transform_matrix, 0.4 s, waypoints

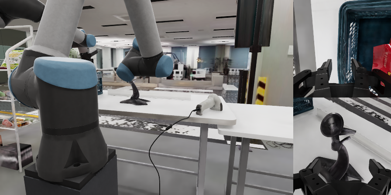R 605 -161 143, 72 39 -58, 58 -79 20, 85. L 852 317 170, 34 1 -94, -94 -4 -34, 35. Camera -298 -522 225, 93 31 -19, 31 -95 0
right matrix: 0.379 0.582 0.719 0.605 0.479 -0.789 0.386 -0.161 0.792 0.198 -0.578 0.143; gripper: 0.085
left matrix: 0.037 -0.939 0.342 0.852 -0.999 -0.035 0.012 0.317 0.001 -0.342 -0.940 0.170; gripper: 0.035

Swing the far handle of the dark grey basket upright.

right matrix: 0.380 0.583 0.718 0.605 0.483 -0.787 0.383 -0.161 0.789 0.202 -0.581 0.143
left matrix: 0.037 -0.937 0.347 0.853 -0.999 -0.036 0.011 0.317 0.002 -0.347 -0.938 0.171; gripper: 0.000
